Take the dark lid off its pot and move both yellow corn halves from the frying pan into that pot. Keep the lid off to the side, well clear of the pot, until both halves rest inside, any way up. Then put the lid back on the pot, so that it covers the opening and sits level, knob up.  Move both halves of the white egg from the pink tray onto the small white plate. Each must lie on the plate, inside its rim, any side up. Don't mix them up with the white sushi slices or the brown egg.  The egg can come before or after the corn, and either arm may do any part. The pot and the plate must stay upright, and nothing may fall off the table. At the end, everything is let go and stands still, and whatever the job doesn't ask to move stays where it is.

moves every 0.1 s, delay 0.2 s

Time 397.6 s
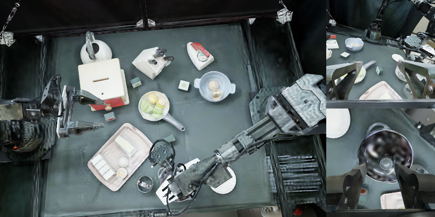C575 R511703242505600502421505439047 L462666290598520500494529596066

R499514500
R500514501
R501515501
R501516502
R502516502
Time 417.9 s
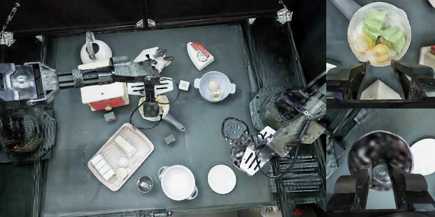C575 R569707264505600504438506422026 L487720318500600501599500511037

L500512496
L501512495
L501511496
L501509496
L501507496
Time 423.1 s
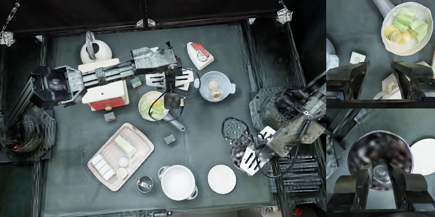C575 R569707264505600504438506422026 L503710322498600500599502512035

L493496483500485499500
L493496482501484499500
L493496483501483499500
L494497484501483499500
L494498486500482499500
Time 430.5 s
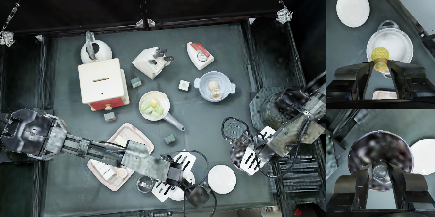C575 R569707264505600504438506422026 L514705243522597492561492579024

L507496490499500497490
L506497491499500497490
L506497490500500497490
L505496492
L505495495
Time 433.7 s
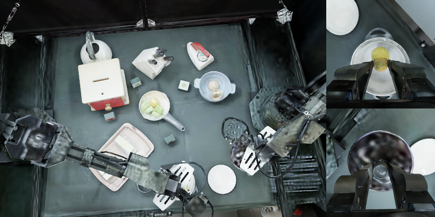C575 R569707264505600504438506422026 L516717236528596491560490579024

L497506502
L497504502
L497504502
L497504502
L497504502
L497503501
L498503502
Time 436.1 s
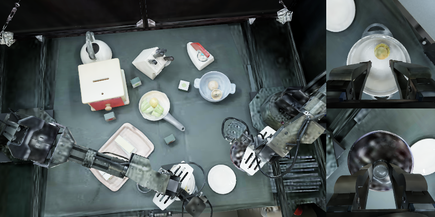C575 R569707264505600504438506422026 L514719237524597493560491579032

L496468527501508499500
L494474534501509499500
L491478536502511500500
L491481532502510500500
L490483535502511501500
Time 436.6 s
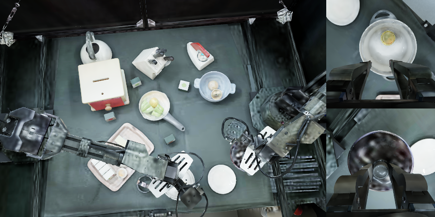C575 R569707264505600504438506422026 L511713246521597492571491570032

L488485537502513501500
L490485533501511501500
L490486535502511501500
L488488537503514502500
L489488532502513501500
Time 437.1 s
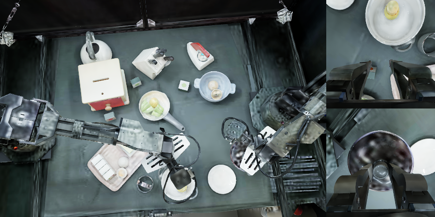C575 R569707264505600504438506422026 L505710261516598492583492555032

L489490534502513501500
L488490536502514502500
L488491533502512502500
L488492534502512502500
L488493536503514501500
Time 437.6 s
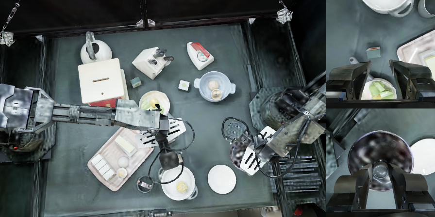C575 R569707264505600504438506422026 L499709276509599493593494535032

L489493533503513501500
L489495535503512502500
L487497537503514502500
L488496534502512502500
L488497535502511501500
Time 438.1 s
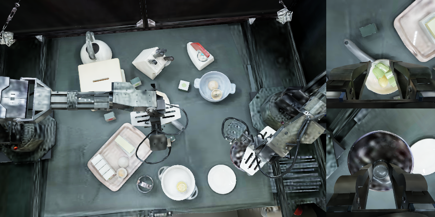C575 R569707264505600504438506422026 L493709290504600496599496514032

L488499533502511501500
L489499531503510501500
L493497521502506501500
L494497517501505500500
L495498515501505500500
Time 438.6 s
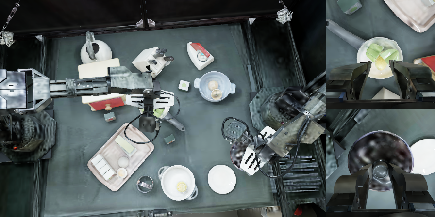C575 R569707264505600504438506422026 L488711305500600498600500498032

L494500516501504500500
L494499515501503500500
L495499512501503500500
L496498510501503500500
L496499509
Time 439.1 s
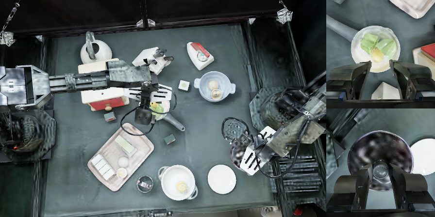C575 R569707264505600504438506422026 L485713311499600500600501491032

L496499509500503501500
L495499509
L496499507
L498499504
L498498502
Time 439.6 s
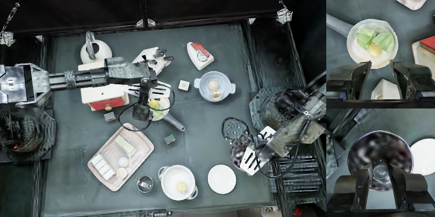C575 R569707264505600504438506422026 L484713314499600500599501488032

L498498501
L498499501
L498499501
L499499501
hold
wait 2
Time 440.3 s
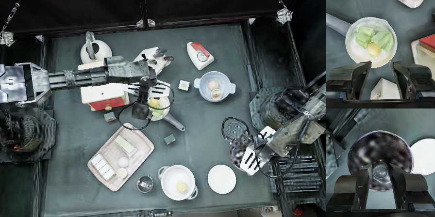C575 R569707264505600504438506422026 L484713315499600500599501487032

hold
L501498500
L505500497500500500505
L511501495500500499505
L513502493
L513507493
L510509493
L507510495
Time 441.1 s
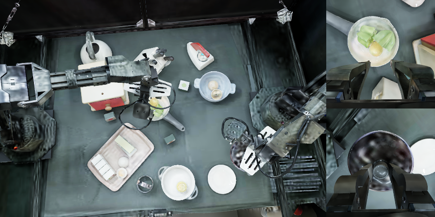C575 R569707264505600504438506422026 L485713315499600500599501487036

L505513496
L504516496
L502519496
L501520495
L500516495
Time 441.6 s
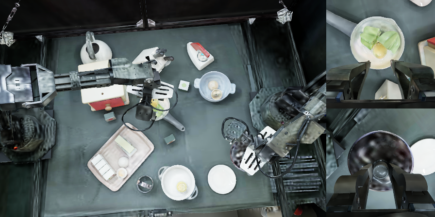C575 R569707264505600504438506422026 L487716314500600501599500487036

L500515495
L500515495
L500516495
L500516495
L500516496
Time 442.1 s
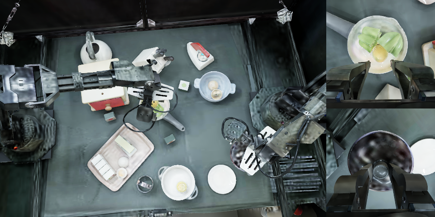C575 R569707264505600504438506422026 L488720314501600501599500487036

L500513495
L500511496
L501510496
L501510496
L501508496
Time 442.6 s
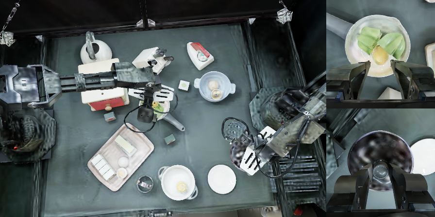C575 R569707264505600504438506422026 L488723314500600501599500487036

L501506496
L500506496
L501506496
L500506496
L501505496500500501464
L501503497500501501464
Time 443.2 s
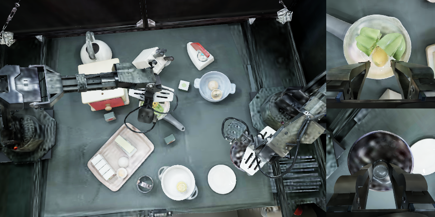C575 R569707264505600504438506422026 L488724314500600500599501487036

L501501499500501501474
L502500499500501500474
L501501499500501500474
hold
hold
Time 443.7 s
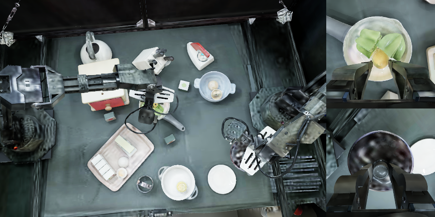C575 R569707264505600504438506422026 L488725314499600500599501487027

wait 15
L502498500
L504495502
L502490503
L500485504
L501473505
L501465505
L500457502
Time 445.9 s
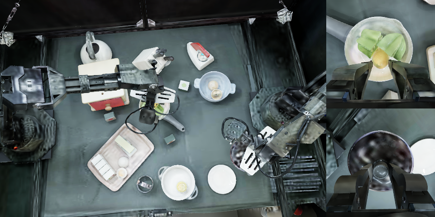C575 R569707264505600504438506422026 L488724313497600500599503486027

L499452500501499497490
L504453485501494496490
L508456472500489495490
L511464463500487495490
L511470462500487495490
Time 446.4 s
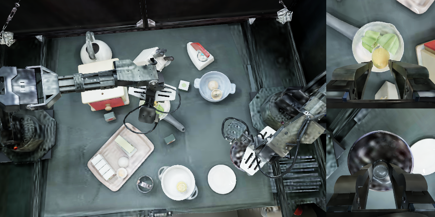C575 R569707264505600504438506422026 L488712310496600500599504490027

L509476471500489496490
L509478471499488496490
L510480470499486496490
L509482473499488496490
L509486469499488496490
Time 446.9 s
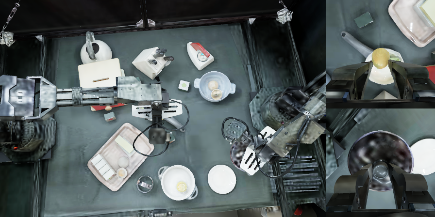C575 R569707264505600504438506422026 L493706293498600499600502509027

L510489467499485497490
L509491472499487497490
L509493469499487497490
L510493468499485497490
L510493473499487497490
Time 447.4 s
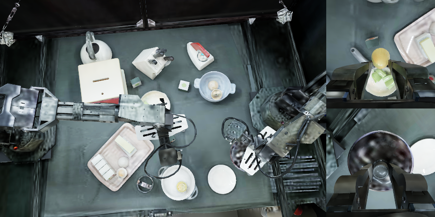C575 R569707264505600504438506422026 L498704278501600498596500528027

L510495471499488497490
L511495469499486497490
L510495473499487497490
L510497471499488497490
L510497473499488497490
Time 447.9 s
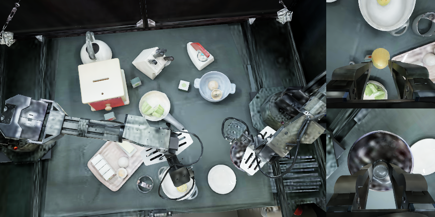C575 R569707264505600504438506422026 L503705263503600498588498547027

L510498475499489497490
L508495485500493497490
L507495489500495498490
L507496492500494498490
L507496492499494498490
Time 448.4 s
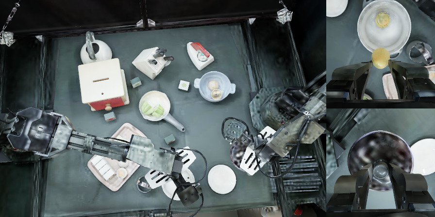C575 R569707264505600504438506422026 L506707250505600498581498558027

L506495491499495497490
L506493493499496497490
L506493496500496497490
L506493496500496497490
L505492497500496498490
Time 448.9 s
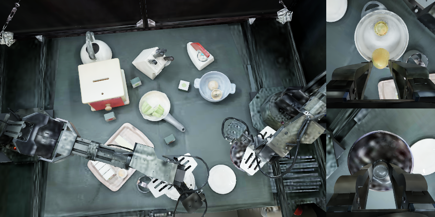C575 R569707264505600504438506422026 L507709245505600498578498563027

L506493497499496498490
L505492499499497498490
L504490502499498497490
L504490504499498497490
L503490504
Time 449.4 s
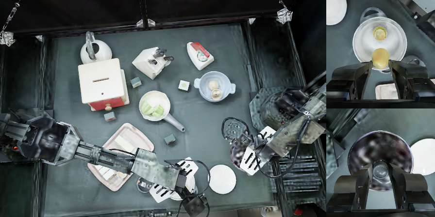C575 R569707264505600504438506422026 L509710242505600498576497565027

L502490504
L502489505
L502490504
L501491503
L501491503
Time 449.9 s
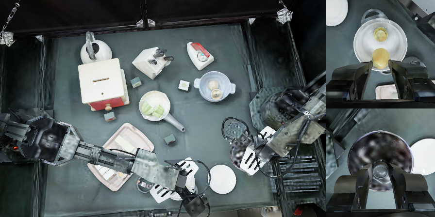C575 R569707264505600504438506422026 L509710242506600498575497566027

L501493503
L500498503
L501499503
hold
hold
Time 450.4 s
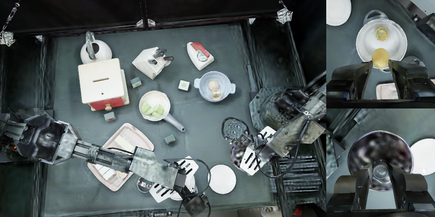C575 R569707264505600504438506422026 L509708243508600497575496566027

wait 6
L498509500
L496517500
L496523500
L497523500
L498515500
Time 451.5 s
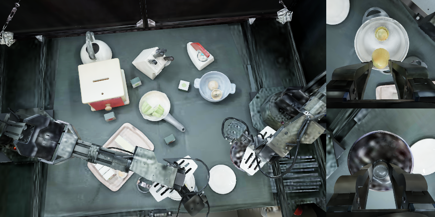C575 R569707264505600504438506422026 L509712243508600497575496566027

L498514500
L498514499
L498513499
L498513499
L498512500
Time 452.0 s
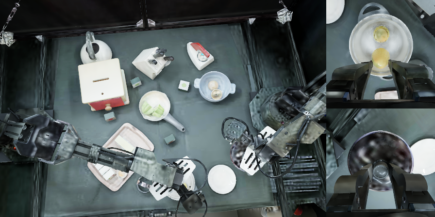C575 R569707264505600504438506422026 L509717243509600497575496567027

L498513500
L498514499
L498513499
L497515500501500503490
L498516500501500503490
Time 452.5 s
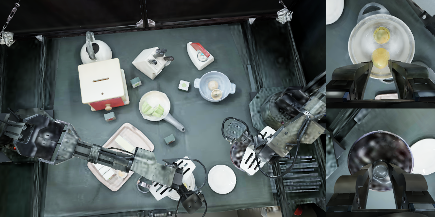C575 R569707264505600504438506422026 L509718243510599496574495567027

L498515500501500503490
L499513500
L499510500
L499510499
L500509499
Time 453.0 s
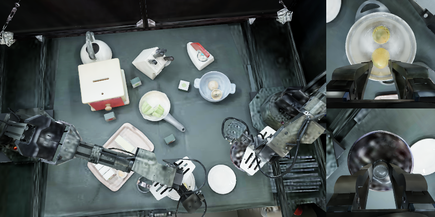C575 R569707264505600504438506422026 L509720243509600497575496567027

L499510499
L500506500
L500503499
hold
hold
